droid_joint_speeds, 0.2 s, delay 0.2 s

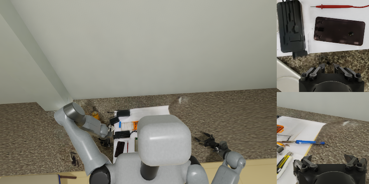R joints 83 -73 -85 117 4 -30 -78, 300 -461 161, 77 28 -58, 36 -93 3, 89. L joints 120 60 -32 -113 -58 11 11, 318 296 20, -1 -6 -100, -100 5 1, 23. Camera -130 33 1248, 65 -2 -76, -6 -100 -3

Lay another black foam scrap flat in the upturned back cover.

[0.00, 0.00, 0.00, 0.00, 0.00, 0.00, 0.00, 0.00, 0.05, -0.03, -0.01, 0.01, 0.03, 0.00, -0.10, 0.76]
